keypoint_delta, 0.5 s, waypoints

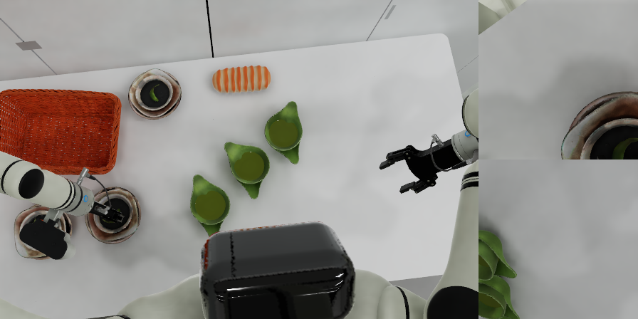R 317 855 154, -58 79 -22, 67 30 -68, 59. L -278 959 86, 19 98 -9, -89 21 39, 24. Camera 1032, 0 98 21, 100 0 0

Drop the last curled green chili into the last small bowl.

R500500500496499503502501497 L483443545487504509512498497
